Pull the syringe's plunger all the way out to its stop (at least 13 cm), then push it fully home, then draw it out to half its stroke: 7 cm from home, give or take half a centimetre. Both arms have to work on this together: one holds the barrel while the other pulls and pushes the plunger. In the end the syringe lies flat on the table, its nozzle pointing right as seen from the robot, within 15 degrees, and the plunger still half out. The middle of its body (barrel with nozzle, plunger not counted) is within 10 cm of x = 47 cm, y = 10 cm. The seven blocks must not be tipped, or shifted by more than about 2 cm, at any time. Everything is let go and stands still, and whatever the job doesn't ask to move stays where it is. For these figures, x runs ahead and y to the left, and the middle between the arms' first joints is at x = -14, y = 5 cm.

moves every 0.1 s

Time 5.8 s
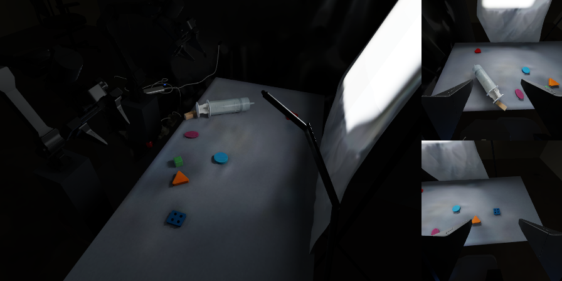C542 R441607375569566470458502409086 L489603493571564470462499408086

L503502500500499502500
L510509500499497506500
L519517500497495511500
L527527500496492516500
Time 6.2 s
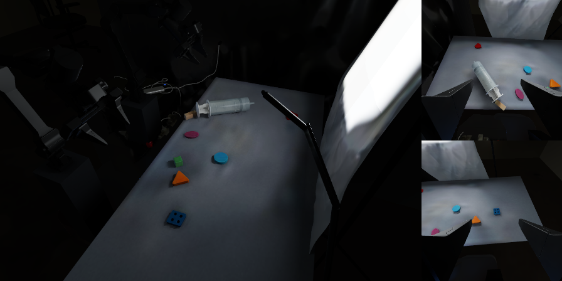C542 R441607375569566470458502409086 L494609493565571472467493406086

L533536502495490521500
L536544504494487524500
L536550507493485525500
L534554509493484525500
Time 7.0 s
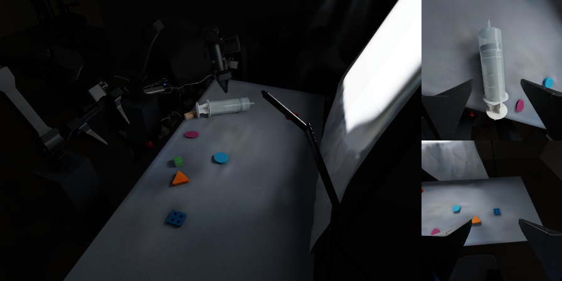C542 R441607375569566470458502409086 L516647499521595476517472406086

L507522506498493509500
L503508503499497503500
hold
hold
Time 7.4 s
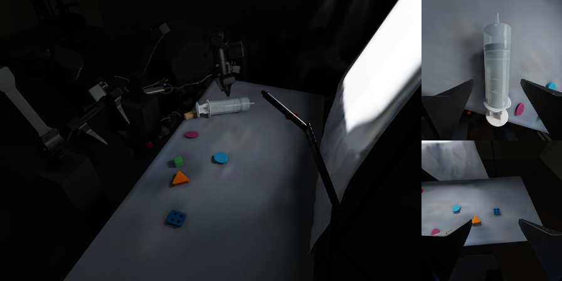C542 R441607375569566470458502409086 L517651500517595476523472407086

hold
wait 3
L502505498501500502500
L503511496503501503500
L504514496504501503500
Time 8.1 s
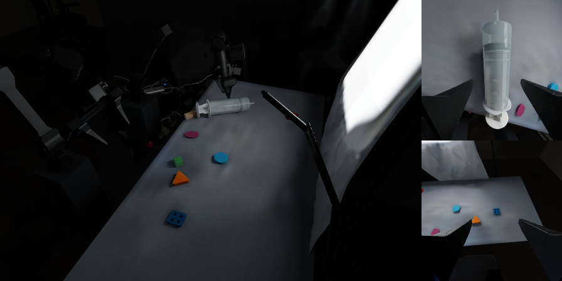C542 R441607375569566470458502409086 L518654499515596477523474406086

L504514496504501503500
L504514496504501504500
L504514496504501504500
L504513496504500503500
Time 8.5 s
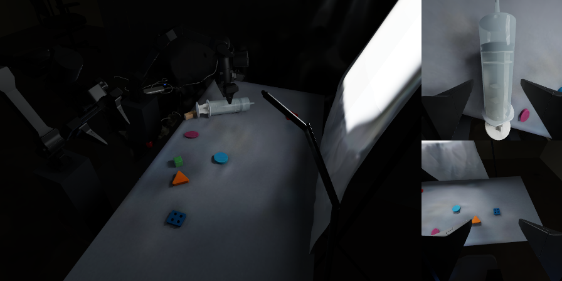C542 R441607375569566470458502409086 L519659497510598482522481404086

L503509497503500502500
L502508498503500503500
L502510498504500504500
R503503504507504500500 L502513499504499505500
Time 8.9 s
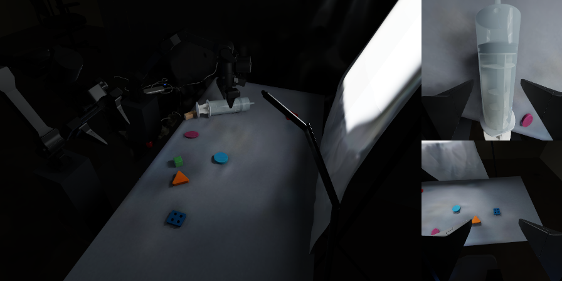C542 R441607375569566470458503409086 L520663496505599487523486404086

R506505508514508499500 L502514499505498505500
R507507510518510500500 L501511501504498503500
R507507509518510500500 L500508500502499502500
R507507509517510500500 L501505500501500501460
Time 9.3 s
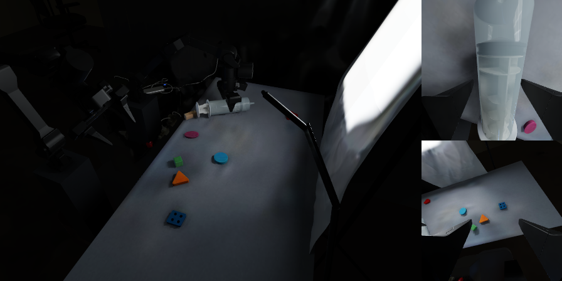C542 R444609378565572476446522419086 L521667496501600492526492404078

R507507510517510501500 L501502500500500501460
R507507511517511501500 L501500500500500500460
R507508511516511501500 L500501501500500500460
R506507511516511502500 L500500501500500500460
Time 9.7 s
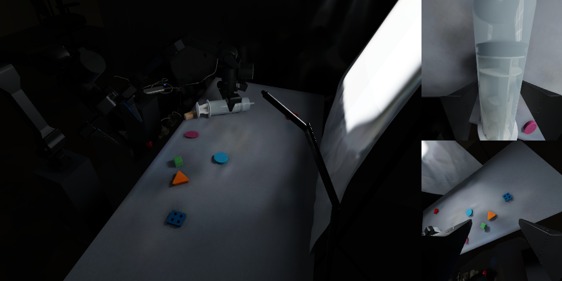C542 R446612382561578483434538436086 L521667496501600492526492404063

R506507511516511502500 L500500501500500500460
R506506510516512502500 L500495500
R506506510515512503500 L501490500
R506506511515512503500 L501485498
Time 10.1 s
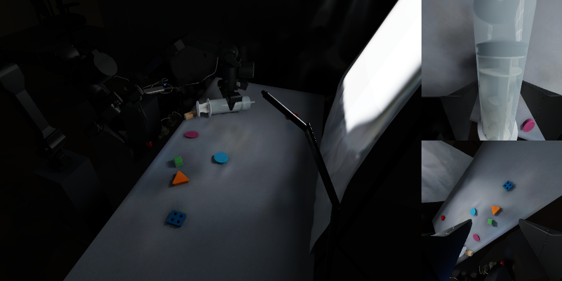C542 R449615386555583490423546457086 L521665496501600492526492404063

R506507511515512503500 L501486497499499499490
R507507511515512503500 L500488495
R506506511514512504500 L499488493
R506506511513512504500 L498488492499499499490
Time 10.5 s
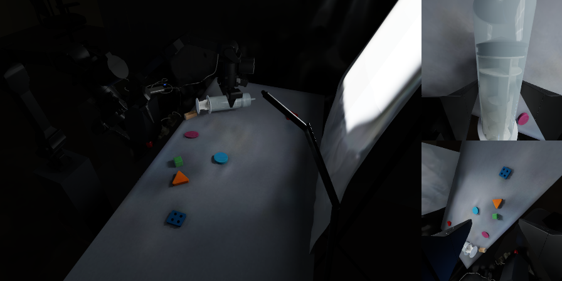C542 R451617391550587497415548480086 L521660494501600491526491404063

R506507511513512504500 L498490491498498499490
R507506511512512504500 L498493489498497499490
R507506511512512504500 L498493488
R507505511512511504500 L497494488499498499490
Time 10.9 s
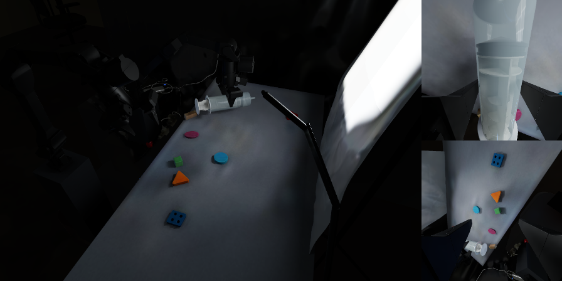C542 R454620395545589503411545503086 L520657489503599490529489405063

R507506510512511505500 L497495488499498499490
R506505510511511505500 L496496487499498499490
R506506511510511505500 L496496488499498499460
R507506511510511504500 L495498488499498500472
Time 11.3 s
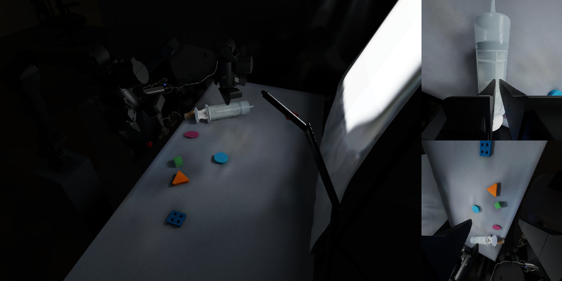C542 R456622399540591509410537523086 L518656484504599488532488406003

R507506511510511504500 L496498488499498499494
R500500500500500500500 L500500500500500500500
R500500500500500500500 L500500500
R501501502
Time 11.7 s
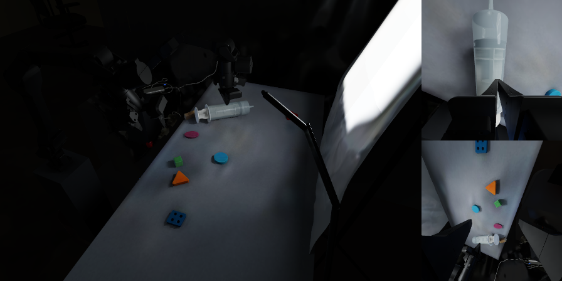C542 R457623400539592511410534528086 L518655483505599488532487406000

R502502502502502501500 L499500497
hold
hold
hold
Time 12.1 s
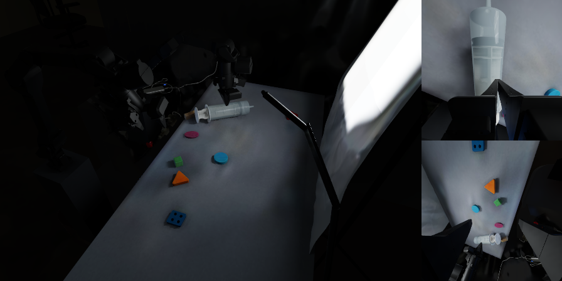C542 R457624400538592512411533530086 L518655483505599488532487406000

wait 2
L499497501500500500540
L499494503501500501540
L500494506501500501540
L500497509501501501540
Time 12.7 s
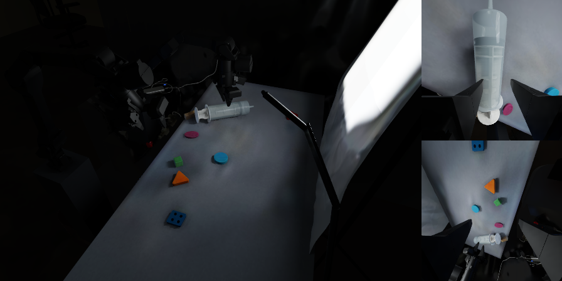C542 R457624401538592512411533530086 L517653484503599489533488406055

L499501509502501502538
L499502509502501502525
L500503507
L500505505
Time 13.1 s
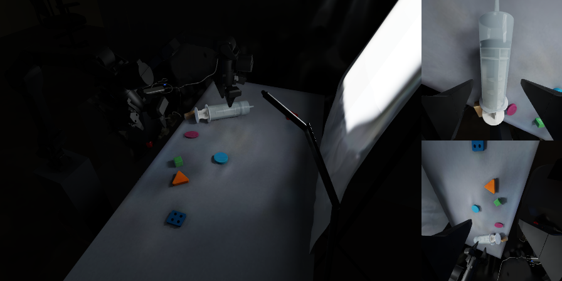C542 R457624401538592512411533530086 L517654487501600490532491406086

L500509502
L500511501
L500512500
L500512500
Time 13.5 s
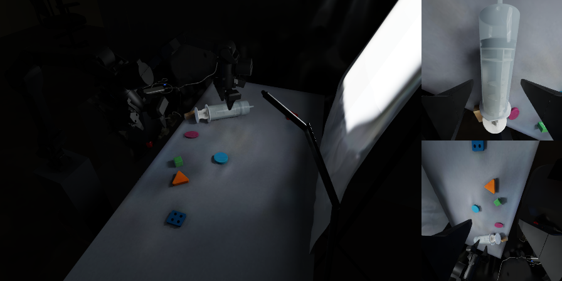C542 R457624401538592512411533530086 L517659487501600490532491406086

R501502506502502502500 L500512499
R503504511503505504500 L501513499
R504505514504506505500 L501513499
R503503512504505505500 L500511499
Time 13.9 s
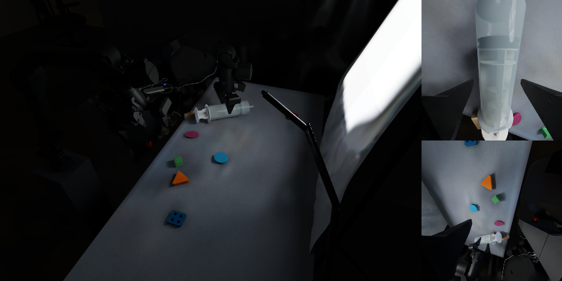C542 R458625405534593513411528536086 L518663486501600490531490406086

R503503511504504504500 L500510500
R504503511504504504500 L500510500
R504504513504505504500 L500509500
R504503513504505503500 L501507500
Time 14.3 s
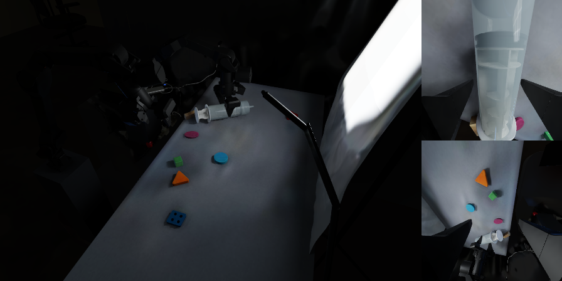C542 R460626409530594516412521543086 L518667486501600490531490405086

R504503513504505503500 L500504500501500501460
R505503514504505503500 L500502500501500501460
R505503514504505503500 L500500501500500500460
R505504514504505503500 L501499500500500499460
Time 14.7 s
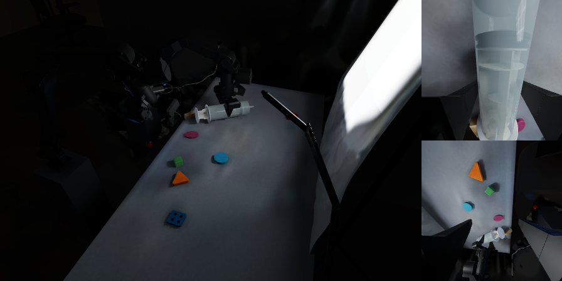C542 R462628415527594519415515550086 L518668486501600491531492405063

R505503514504505503500 L500500500500500500460
R504502511503504502500 L500500500500500500460
R503502512503504502500
R504502512503505502500
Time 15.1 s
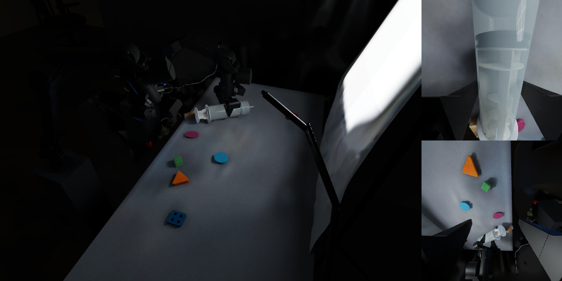C542 R463629419525594521418510556086 L518668486501600491531492405063

R505503513503505502500 L500494500
R505503512504505502500 L499489499
R505503512504504502500 L498487497499499500490
R505503513503504502500 L497487496
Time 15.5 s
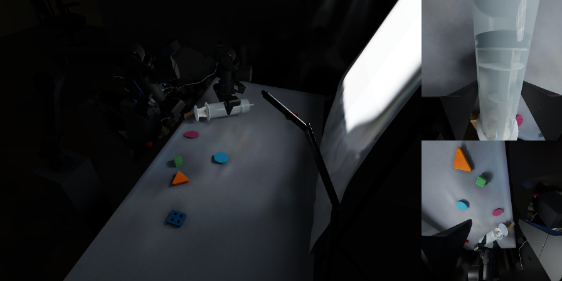C542 R465631424524594523421505561086 L517664486501600491532492406063

R505503513503505501500 L497488495499498499490
R505503512503505502500 L496489493
R506504511503505502500 L495491492499498498490
R506504512503505502500 L494493491498497498490
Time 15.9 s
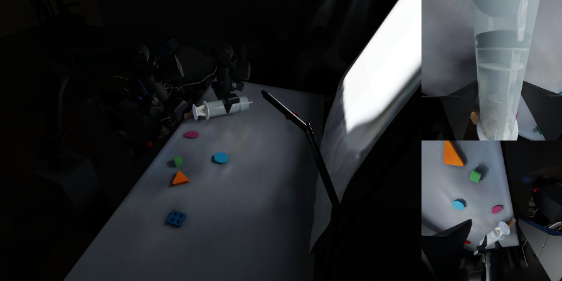C542 R467632429523594525426501567086 L515660483503599490534490407063

R506504513503505502500 L493494490498497498490
R506504513503506502500 L493495489498497498490
R506504513503506502500 L493495489498497498490
R506504511503505501500 L494495490498497499490
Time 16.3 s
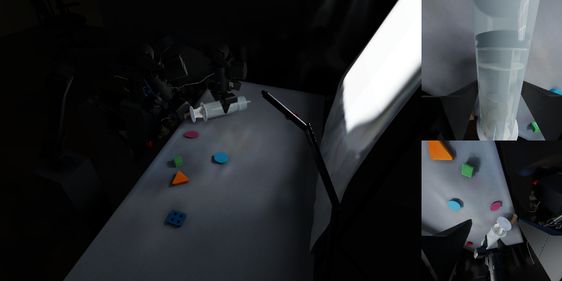C542 R469634434523594526431497572086 L513658479506599488538487408063

R506504510502505501500 L493497490498497499490
R507506511502505502500 L493498489498497498490
R507506511502505502500 L493499489498497498490
R507505511501505502500 L493498489498498498490
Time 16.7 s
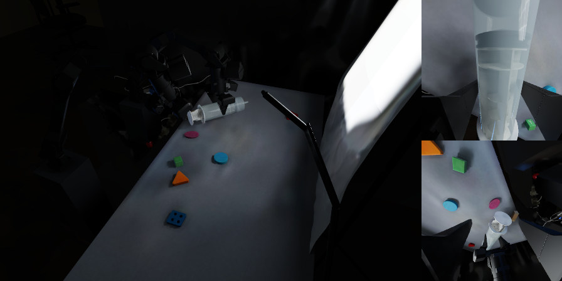C542 R471636439523594527436493577086 L510658474509599486541484410063

R506504509501505501500 L494498490498498498490
R506504508501504501500 L494499492498497498490
R504503506501503501500 L496499494
R504504505501503501500 L496500494499498499490
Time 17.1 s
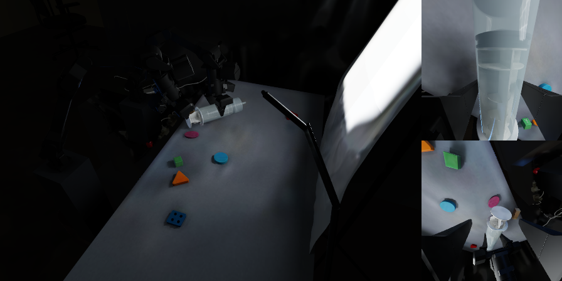C542 R473638442523594527441492580086 L508657471511598484543481412063

R504504505501503501500 L496499494
R504504505500503501500 L496500494499499499490
R503503505500503500500 L497500495
R503503504500503500500 L498500496499499499490
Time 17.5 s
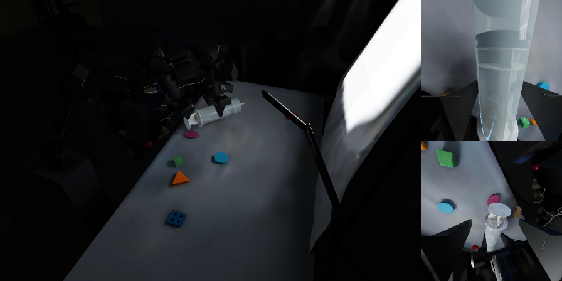C542 R475640444523594526444491582086 L506658469513598483544479413063

R503503504500502501500 L497500496
R503502503500502501500 L498499496499498499490
R503502503 L498499496
R503502502500502500500 L498500496
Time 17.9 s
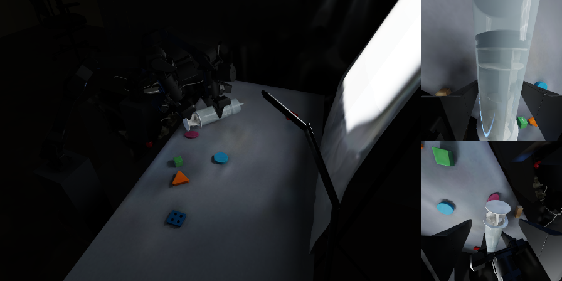C542 R476641445523594525446490584086 L505657467514598483546478414063

R502502502 L498500497
R502502502500502500500 L498499498499499499490
R502503503500502501500 L499499497
R502503502500503501500 L498500497
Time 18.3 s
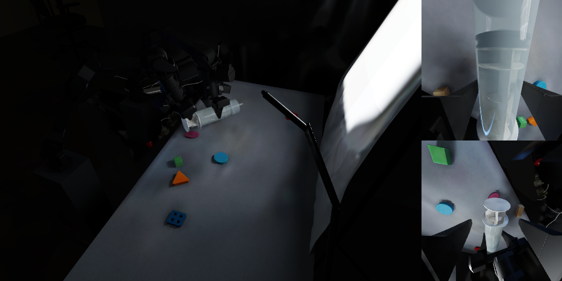C542 R477642446523594525449490585086 L505657466515597482546477414063

R503503502 L498499496499499499490
R503502502500502500500 L498500497
R503503503500502501500 L498499497
R501502502 L499499498
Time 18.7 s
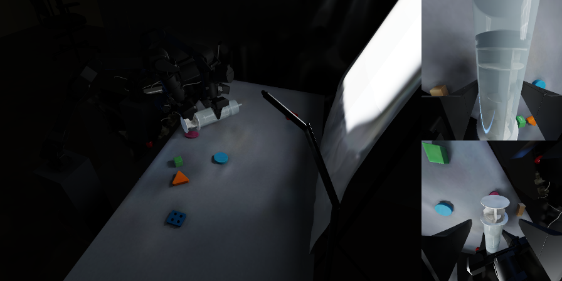C542 R478643447523594524451490586086 L504658465516597482547477415063

hold
hold
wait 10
R502505502
R504511503500501501500
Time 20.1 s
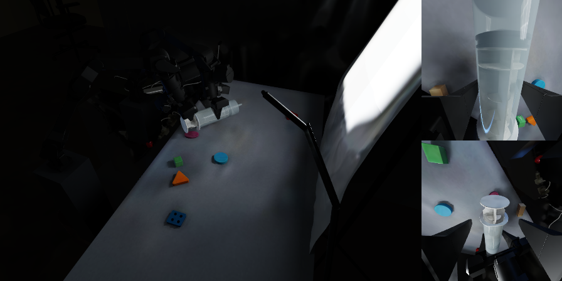C542 R478644447523594524451490587086 L504657465516597482547476415063

R504515503
R504515504500500502500
R504514503500500502500
R505514504500501502500
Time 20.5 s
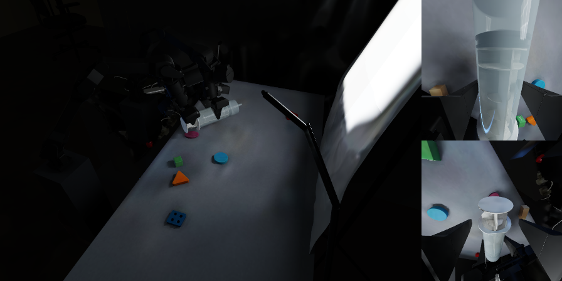C542 R479650448520595523452489587086 L504657465516597482547476415063

R504513504
R503509503
R503510502499500501500
R503513503
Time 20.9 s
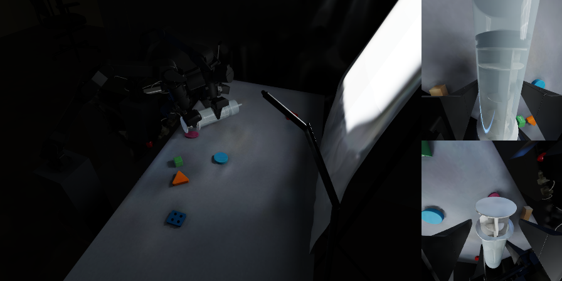C542 R480654450519595523453489587086 L504657465516597482547476415063

R504514504
R503511503500500501500
R502509502
R502507502
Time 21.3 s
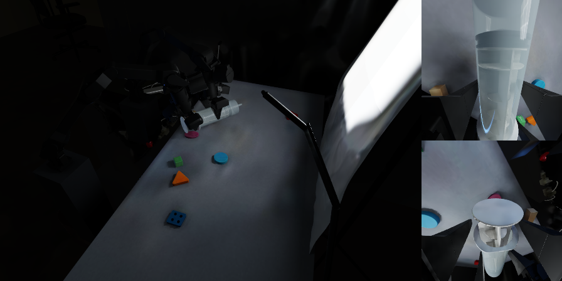C542 R481659451519596522453489587086 L504657465516597482547476415063

R501505501499500500460
R500502501499500500460
R500501500500500501460
R500500500500500500460
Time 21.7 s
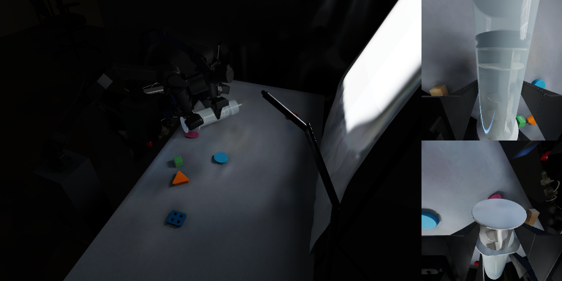C542 R482659451519596522453489588053 L504657465516597482546477415063

R501500500500500500460
R500500501500500500460
R500500500500500500460
R494501497
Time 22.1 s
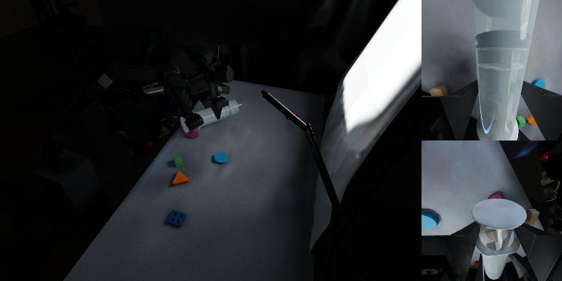C542 R481659450519596522453489588053 L504657464516597482546477415063

R489501494
R487501493
R487502493
R487501493
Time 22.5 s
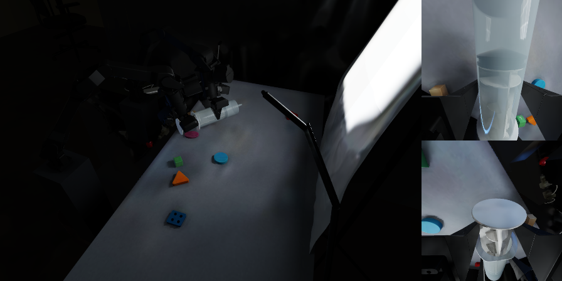C542 R476660448519596522453489588053 L504657464516597482546477415063

R487501493
R488502493
R487502493
R487501493
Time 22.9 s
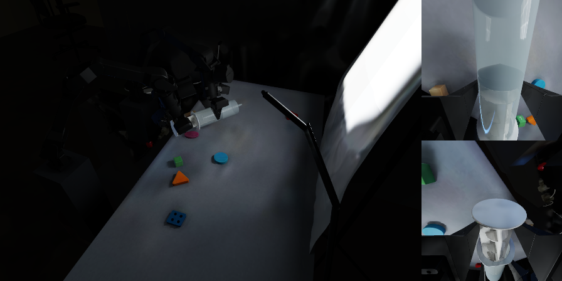C542 R471660445519596522453489588053 L504657464516597482546477415063

R487502492
R487501492
R487501493
R487501493
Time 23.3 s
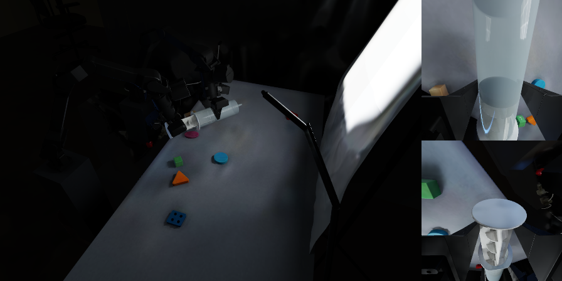C542 R466660442519596522453489588053 L504657464516597482546477415063

R488501493
R488501493
R487501493
R487501492
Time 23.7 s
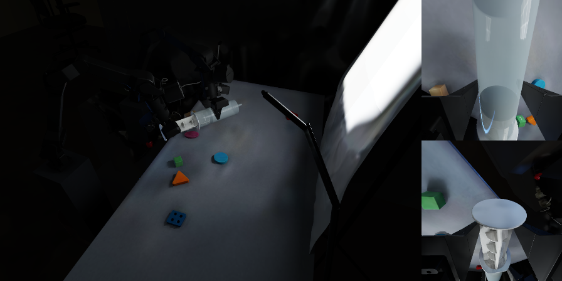C542 R461660439519596522453489588053 L504657464516597482546477415063

R487501492
R487501492
R487501493
R488501493
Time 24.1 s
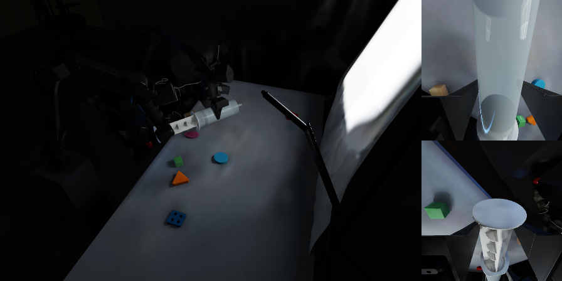C542 R455661436519596522453489588053 L504657464516597482546477415063

R488501493
R488501493
R491501495
R493500496
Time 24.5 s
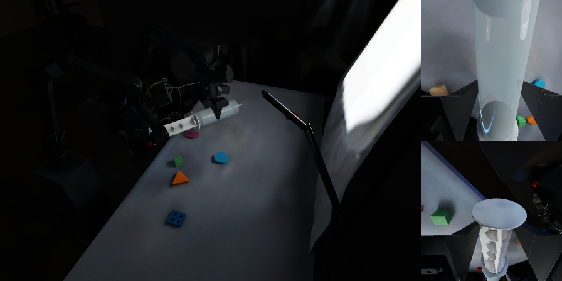C542 R451661434519596522453489587053 L504657464516597482547477415063

R494500497
R495501497
R503499501
R509499504
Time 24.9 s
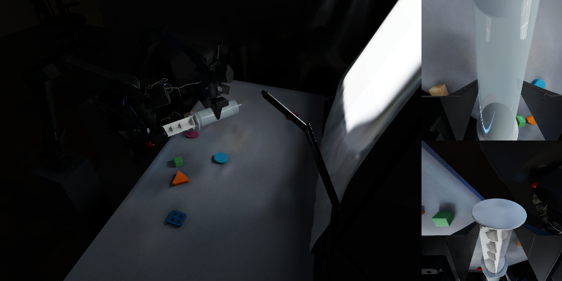C542 R451661434519596522453489587053 L504657465516597482547477415063

R513497507
R515498507
R514498507
R513498507
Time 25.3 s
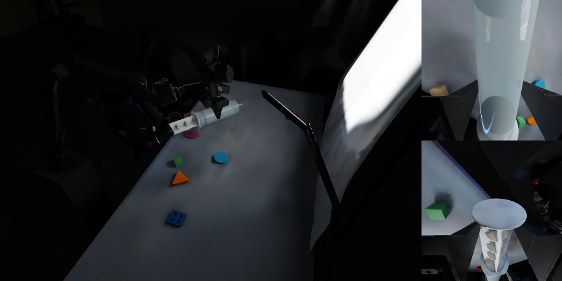C542 R456661437519596522452489587053 L504657465516597482547477415063

R514498507
R509499505
R509499505
R511499506
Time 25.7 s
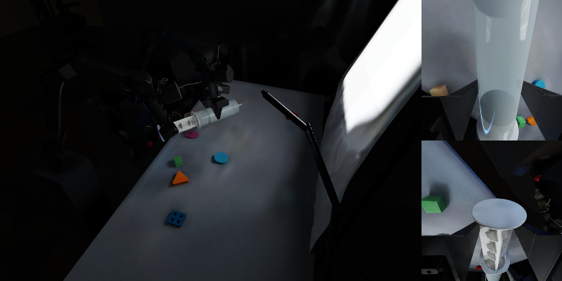C542 R460660439519596522453489587053 L504657465516597482547477415063

R513498507
R514498507
R514498507
R514498507
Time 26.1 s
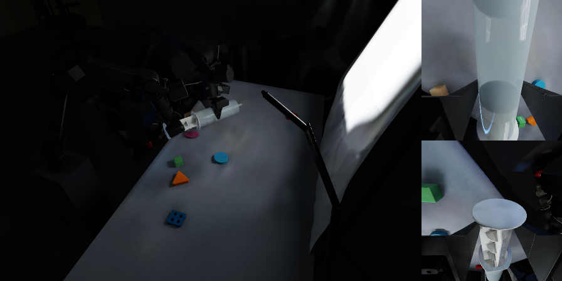C542 R465660442518596522453489587053 L504657465516597482547477415063

R514499507
R509498505
R509499505
R511499506
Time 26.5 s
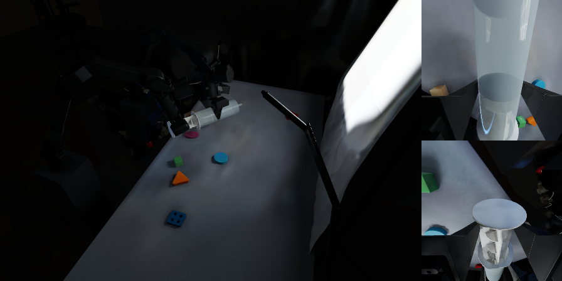C542 R469660444518596522453489587053 L504657465516597482547477415063

R514498507
R514498507
R514499508
R514499507
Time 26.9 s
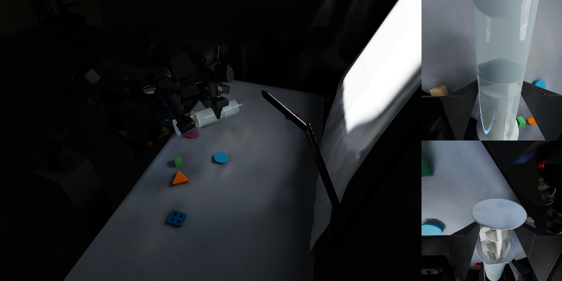C542 R475660447518596522453489587053 L504657465516597482547477415063

R513498507
R509499505
R508499504
R510499506
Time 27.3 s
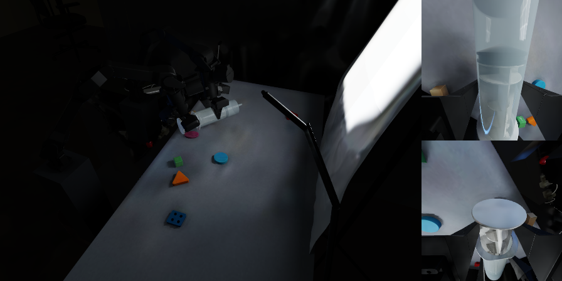C542 R479660449518596522453489587053 L504657465516597482547477415063

R509499505
R507499504
R505500503
R505499503
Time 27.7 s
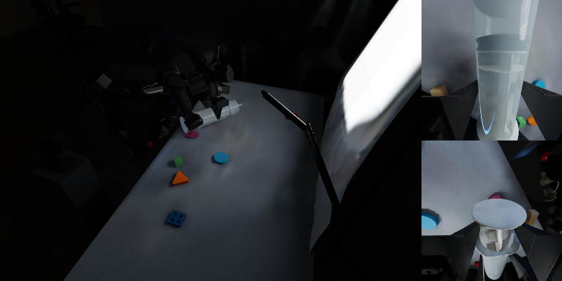C542 R481659451518596522453489587053 L504657465516597482547477415063

R504499502
R503500502
R497500498
R491501495
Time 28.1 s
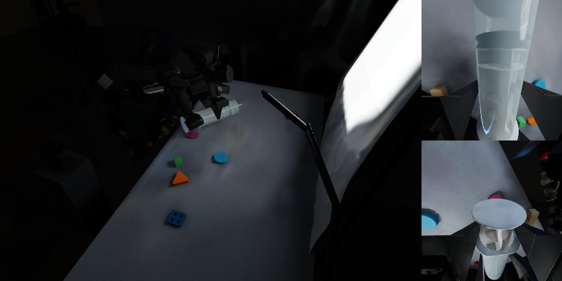C542 R481660450518596522453489588053 L504657465516597482546477414063

R487502493
R487501493
R488501493
R487501493
